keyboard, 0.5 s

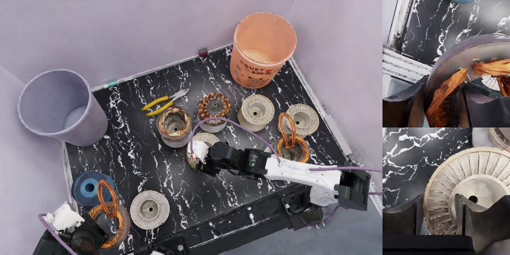R 38 914 159, -74 66 13, 19 1 98, 38. L -290 820 -77, -29 90 32, 73 0 68, 35. Camera 1045, 0 95 31, 100 0 0

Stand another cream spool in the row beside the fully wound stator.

R> a52 r29 s38 q3 j1 x38 L> x35
